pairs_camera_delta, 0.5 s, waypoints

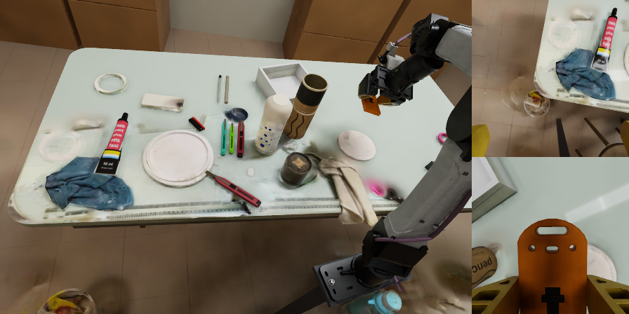R 366 -161 764, -24 25 94, 95 26 17, 45. L -372 -52 336, -28 12 95, 94 -16 29, 94. Camera 609, 13 -59 -79

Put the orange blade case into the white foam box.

R: position x=-117 y=-110 z=+37 rotation rx=+12.5 ry=-16.2 rz=-16.7 grip=-7 | L: position x=+0 y=+0 z=+0
